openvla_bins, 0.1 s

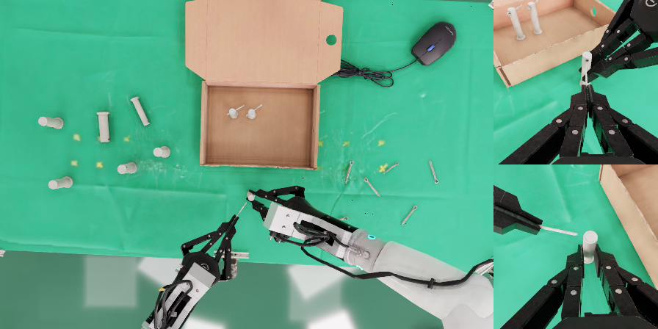R 14 69 848, -68 -28 68, 35 -94 -4, 13. L -28 116 818, 52 -74 42, 81 58 1, 2. Camera 871, -1 4 -100

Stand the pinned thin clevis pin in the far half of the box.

128 128 128 128 128 128 0 128 128 128 128 128 128 0
